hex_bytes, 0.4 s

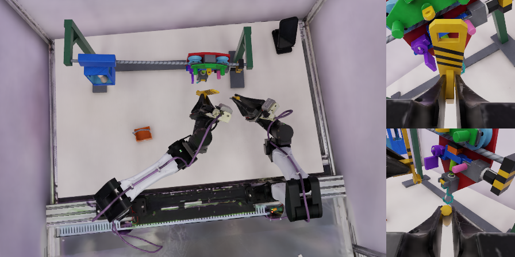R 162 1123 324, -76 -26 59, 62 0 79, 13. L 47 1093 317, 21 9 97, 85 47 -23, 10. Camera 1391, 1 98 19, 100 -1 0

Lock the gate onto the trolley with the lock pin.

7EF80B7F6800800800FFF6F78498DEA4CA065D5FFF
